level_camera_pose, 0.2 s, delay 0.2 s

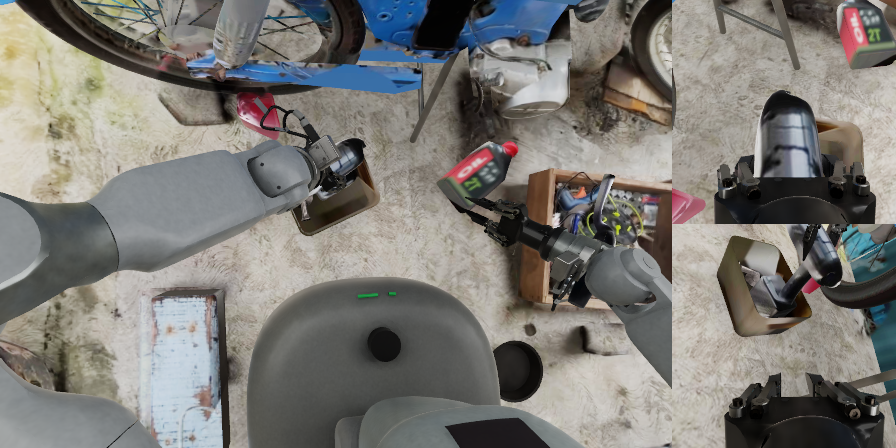R 392 778 83, -58 67 46, -2 -58 81, 27. L 105 806 171, 39 88 27, 54 1 -84, 68. Camera 1021, 13 99 5, 99 -13 0
R598695271442567546498442581027 L526701293539588527554501416068

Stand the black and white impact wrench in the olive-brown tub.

R598695271442567546498442581028 L527699295539587531555505416027
